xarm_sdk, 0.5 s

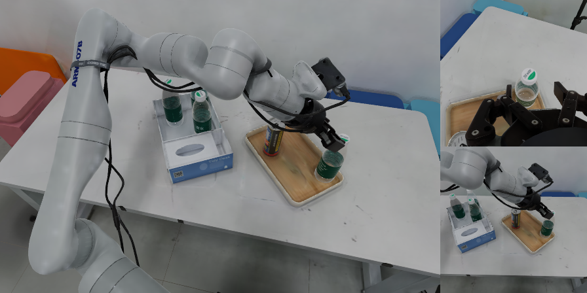R 544 -186 228, 56 -46 -69, -63 -78 0, 66. Camera 17 -214 767, 50 35 -80, 56 -83 -1
arm.set_servo_cartesian([543.6, -185.8, 228.2, 179.8, -46.2, -38.9])
arm.set_gripper_position(660)

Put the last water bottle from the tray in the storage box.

arm.set_servo_cartesian([557.4, -197.2, 213.2, 179.8, -46.3, -38.9])
arm.set_gripper_position(662)
